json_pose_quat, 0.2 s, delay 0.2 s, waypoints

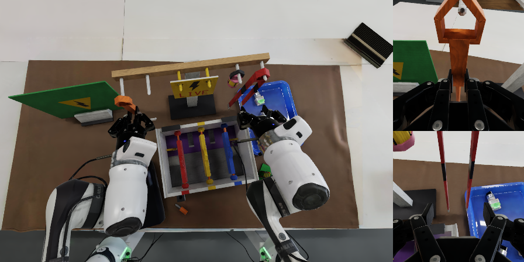R 620 -190 270, 71 7 -70, 8 -100 -2, 71. L 600 207 301, 84 15 -52, 19 -98 2, 20. Camera 454 18 866, 15 -2 -99, 0 -100 2
{"right": {"position": [0.620, -0.190, 0.270], "rotation": [0.023, -0.920, -0.032, -0.389], "gripper": 0.071}, "left": {"position": [0.600, 0.207, 0.301], "rotation": [0.039, -0.866, -0.088, -0.490], "gripper": 0.020}}

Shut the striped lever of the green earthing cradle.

{"right": {"rotation": [0.022, -0.921, -0.031, -0.388], "gripper": 0.072}, "left": {"position": [0.610, 0.207, 0.301], "rotation": [0.041, -0.868, -0.079, -0.488], "gripper": 0.000}}
